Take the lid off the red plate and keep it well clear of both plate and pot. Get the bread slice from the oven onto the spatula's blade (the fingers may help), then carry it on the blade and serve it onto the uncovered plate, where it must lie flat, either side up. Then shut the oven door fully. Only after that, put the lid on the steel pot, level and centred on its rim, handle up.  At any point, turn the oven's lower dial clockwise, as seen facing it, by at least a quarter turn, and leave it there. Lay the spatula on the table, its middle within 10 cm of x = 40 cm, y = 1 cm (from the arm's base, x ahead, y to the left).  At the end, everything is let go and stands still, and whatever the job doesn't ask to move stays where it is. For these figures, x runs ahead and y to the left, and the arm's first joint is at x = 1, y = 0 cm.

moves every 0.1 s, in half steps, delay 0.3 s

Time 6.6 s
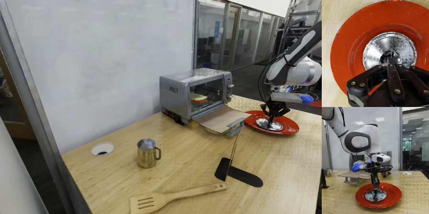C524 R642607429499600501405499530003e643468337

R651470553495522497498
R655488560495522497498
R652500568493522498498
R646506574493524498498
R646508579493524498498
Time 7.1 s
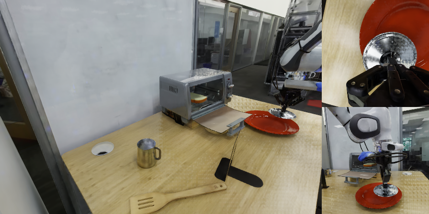C524 R661594435499600503409498541003e649465334

R645508582493524498498
R641512580494522500498
R640514579494520500498
R614532567494516500498
R589550558494512500498
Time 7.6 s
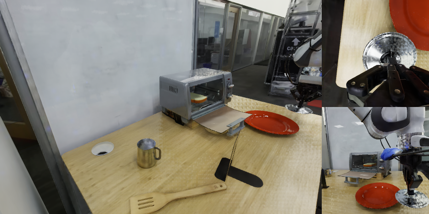C524 R690593445499600502417498556003e657473342

R551566543493506498498
R524574533493502498498
R507566523
R502554520
R503542519
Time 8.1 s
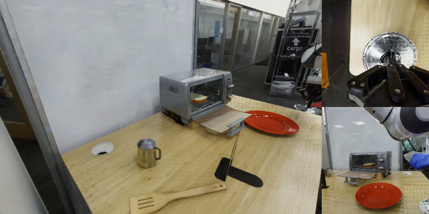C524 R708597453499600502423498564003e665483350

R503536519
R505526517
R506518519
R506510519
R506506519
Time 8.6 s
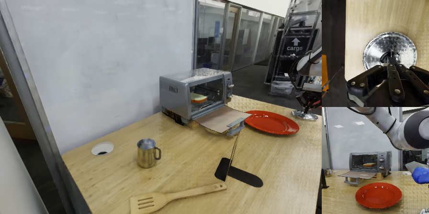C524 R708608453499600499423500564003e665490355

R506506516
R506508516
R505508512
R502508509
R501504504
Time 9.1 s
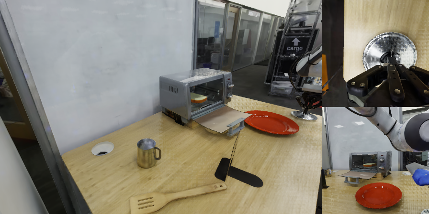C524 R708609454499600500423500563003e666491355

hold
hold
R499496496
R499498496
R498498494
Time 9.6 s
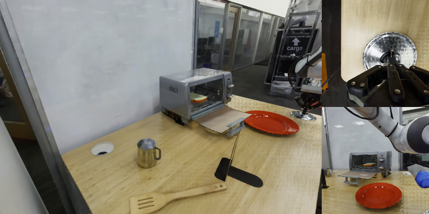C524 R709610456500600500422500563003e666494356

R498498494
R498498494
R499498496
R499496496
R499496499
R499496499
R499496499500502500516
R499496499500502500516
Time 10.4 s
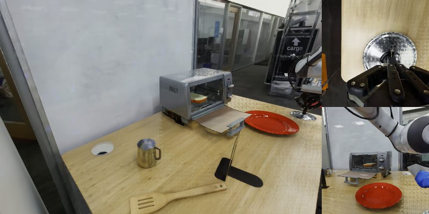C524 R709610456500600500422500563003e666494356

R499496499500500500514
R500496497
R500470497
R500444497
R487412488500494500500
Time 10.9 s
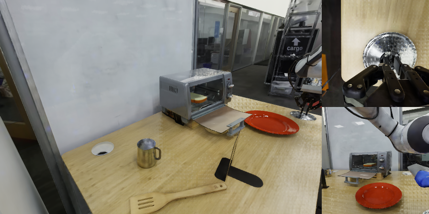C524 R709610456500600500423500564019e666493356

R476390476499488499500
R438398445500472497500
R404416417499458496500
R373440391497446497500
R358454377499440499500
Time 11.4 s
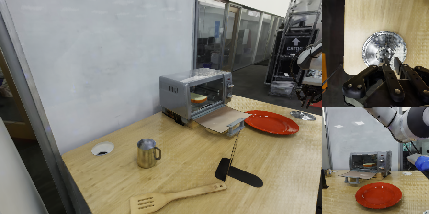C524 R707598457499600501422498562018e665487353

R356462374503438497506
R360464373504436499506
R364462372506436498505
R367460375506436498500
R367460378507436499500
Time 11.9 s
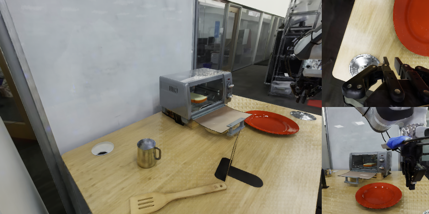C524 R683586442499600497407500536022e657469339

R368462382507434499500
R369464383508434500500
R369468386510434499500
R370470388510434499505
R370474391508436500505
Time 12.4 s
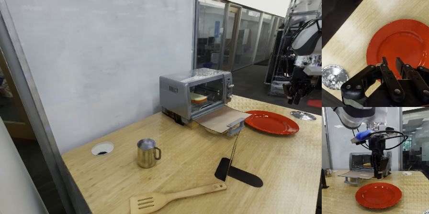C524 R656579422499600496400499500025e652456320

R369476392508436500505
R370478396508434500500
R371482398508434500500
R370484399508434500500
R370486399507434502500
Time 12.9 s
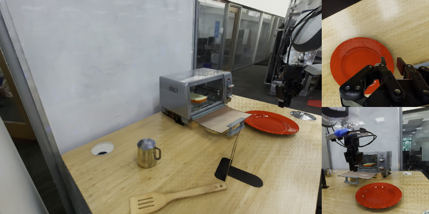C524 R629573402500600496407498463031e651449303

R371488401507434502500
R370490402507434502505
R370490402505436503505
R367492402504436504505
R365494403503436503500
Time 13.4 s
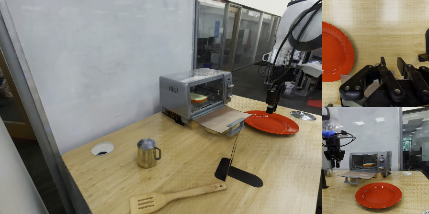C524 R602570383501600498428499431032e650447292

R363498403501436504500
R361498404501436504500
R355498407500436506500
R351500411498436504500
R346506412496436504505
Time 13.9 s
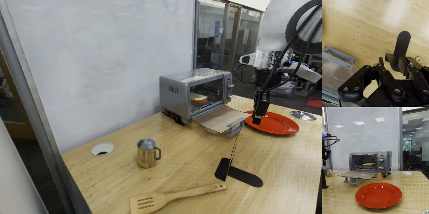C524 R577569363502600500459501409038e648447287

R342512413494436502505
R350514419496440501505
R357514427496442501500
R385514447497452500500
R410512465497462500500
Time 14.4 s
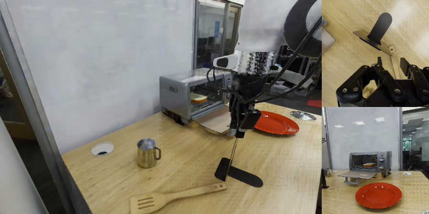C524 R551568344500600501496501400044e643448288

R443512487499474499500
R466510501499484499500
R480508507499488499500
R485508508500490500500
R488506508500492500500
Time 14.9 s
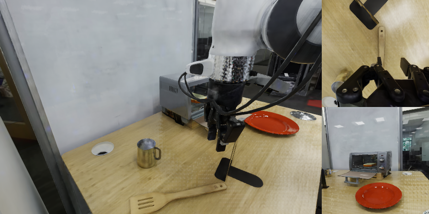C524 R535568333500600500518500402045e635450292

R488506508500492500500
R490506506
R491506505
R494504502
hold
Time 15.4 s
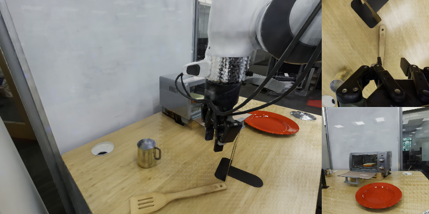C524 R534569333500600500521500402045e633451294

hold
hold
hold
hold
hold
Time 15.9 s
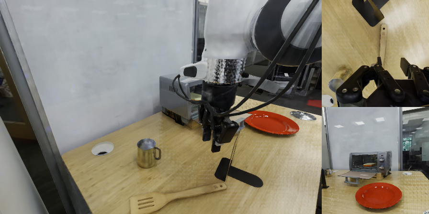C524 R532570334501600499523499403045e632451295

R501524501
R500548500
R497592500
R492628500
R489652497
R486662496500508503500
R486650496501508504500
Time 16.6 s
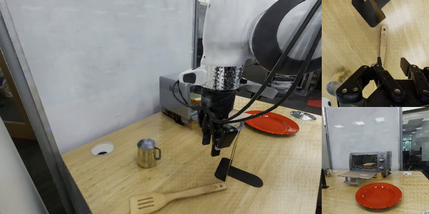C524 R533575334502600500524499403045e629453297

R486634496501508504500
R489606497501506504500
R489582497501506504500
R486558499501506504500
R483544499501506504500
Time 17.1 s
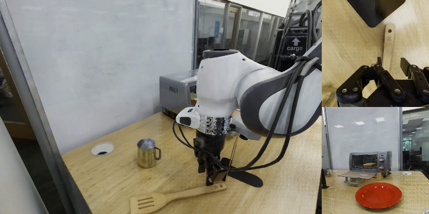C524 R532602334502600499524499403045e617461307

R483526499502506506500
R486516499501508507500
R487508498501508507500
R489504499501506504500
R490502498501506504500
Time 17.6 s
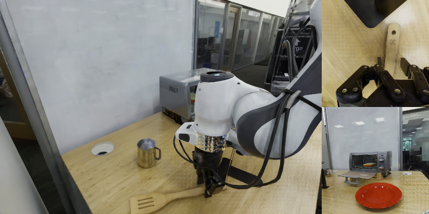C524 R532612334503600499525499403045e612466311

R490502498501506504500
R492502497501506504500
R495504497
R500504497
hold
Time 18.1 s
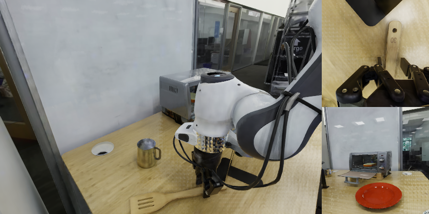C524 R531612334501600500523499403045e611466311

hold
hold
R503498500
R503498500
R503498500
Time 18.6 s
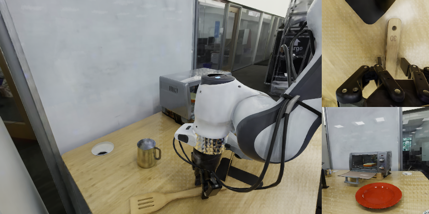C524 R530613334500600500521500402045e611466311

R503498500
R503498500
hold
R503496500500500500460
R501496501500500500460
R501496501500500500460
R501496501500500500468
R501496501500500500477
R501496501500500500477
R493472498500500500477
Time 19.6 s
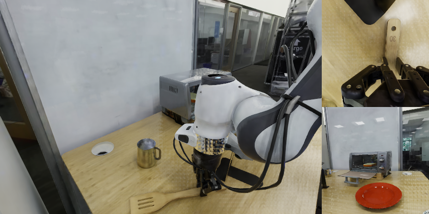C524 R531613334500600500521500402023e611466311

R483448496
R479416495
R481392490
R484360488496504496490
R489340488496506496490
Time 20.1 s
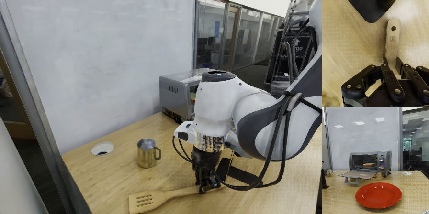C524 R529610334499600501521501402023e612465310

R496326490495506497490
R503322489495506497490
R544346501493516495490
R580372515492526494490
R622422528492538494490
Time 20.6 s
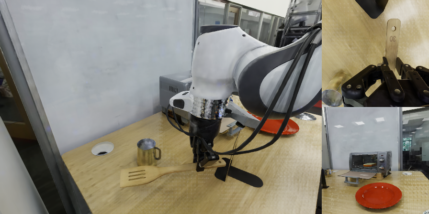C524 R526585335499600503517503401023e622457302

R651462537492546494490
R671492538492550494490
R676502536493552495490
R674502533493554495490
R668498532493554498490
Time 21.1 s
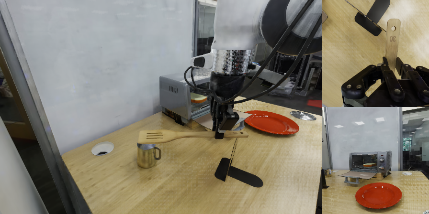C524 R542566342501600501497502400023e637449292

R664502533494554500490
R661508533494554500490
R657518534496554498490
R652526536497554500490
R648538540497552500490
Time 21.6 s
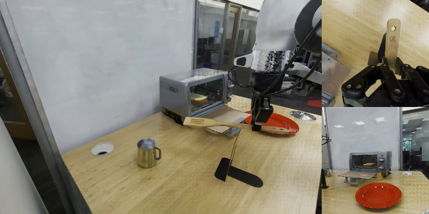C524 R571568352505600499467500406023e649447284

R645546545500550500490
R635550546501546499490
R625552547500542497490
R594540537500534497490
R568534531500526497490
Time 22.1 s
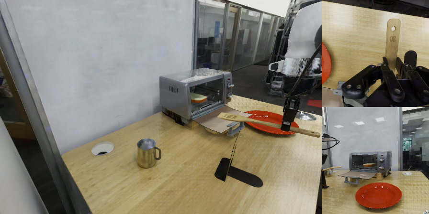C524 R605575361505600494435499424023e656447280

R534522523501516499490
R512514516501508499490
R498508513
R497504511
R497504511
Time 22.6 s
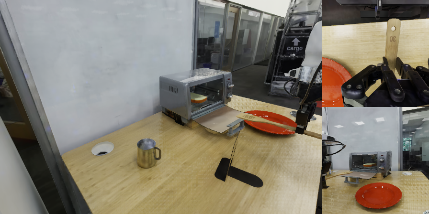C524 R622581366504600493422499438023e657447281

R495504510
R495504510
R497502508
R495500507
R495498507
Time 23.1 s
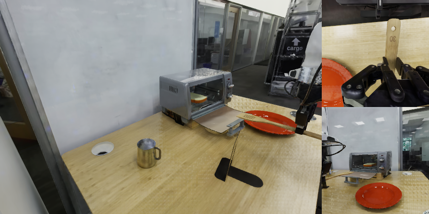C524 R622582366504600494421500439023e657447282

R496498504
hold
hold
hold
hold
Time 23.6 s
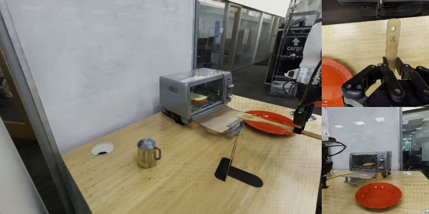C524 R621582368505600494421500439023e656447283

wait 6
R491488516495500497490
R478478536492500494490
R466468558488500492490
R455466575485500489490
R451468584484500488490
R450472588484498488490
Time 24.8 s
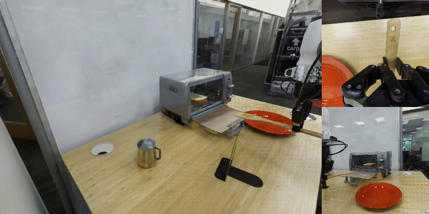C524 R620580369506600492421500439023e655447285

R447474588482498486490
R445474589482500486490
R444480585484500488490
R446486583486500491490
R452496572488498492490
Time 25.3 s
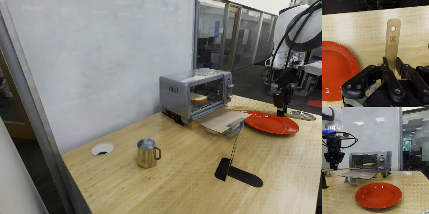C524 R613572383512598485421500439023e649448297

R455504564492498494490
R458510559493498495490
R459514553495500497490
R459516550
R459518550
